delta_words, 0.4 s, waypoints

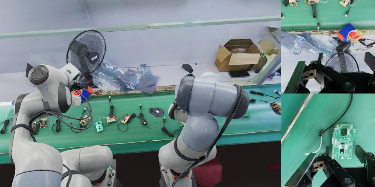R 290 1099 499, 1 100 0, -69 0 72, 59. L -355 709 523, -4 88 47, -100 -1 -6, 88. Camera 1113, -2 82 56, 100 3 0

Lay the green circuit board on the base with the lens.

R left 2 up 1 near 3 ccw 1 open 1 L right 0
